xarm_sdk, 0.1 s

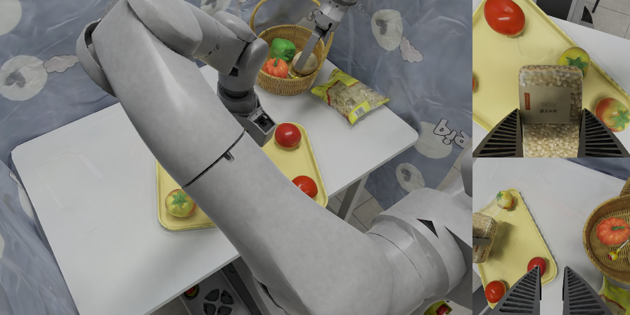R 549 -231 213, 8 35 -93, 54 -80 -26, 37. L 458 56 115, 9 3 -100, -27 96 1, 94. Camera -46 379 906, 50 -34 -80, -56 -83 0
right.set_servo_cartesian([549.0, -231.4, 212.8, -164.7, -15.1, 30.1])
right.set_gripper_position(262)
left.set_servo_cartesian([457.6, 55.6, 114.7, 179.6, 5.4, -164.3])
left.set_gripper_position(664)

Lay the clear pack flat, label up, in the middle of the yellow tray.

right.set_servo_cartesian([549.0, -231.3, 212.8, -164.7, -15.0, 30.2])
right.set_gripper_position(268)
left.set_servo_cartesian([451.2, 23.8, 95.6, 179.9, 5.0, -166.3])
left.set_gripper_position(583)
